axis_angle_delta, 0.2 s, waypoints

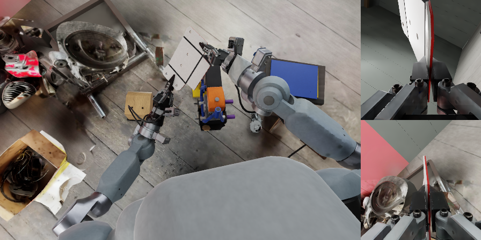R 521 -133 456, 83 43 -36, 18 -81 -56, 4. L 478 -27 336, 73 -58 35, -2 -53 -85, 4. Camera 102 32 1203, 24 -5 -97, -22 -98 0

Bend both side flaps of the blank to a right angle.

right position: -0.1 0.6 0.1; rotation: -0.79 -0.48 0.37 18.2; gripper: 0.0
left position: -0.1 0.4 0.8; rotation: 0.97 0.26 -0.04 14.5; gripper: 0.0
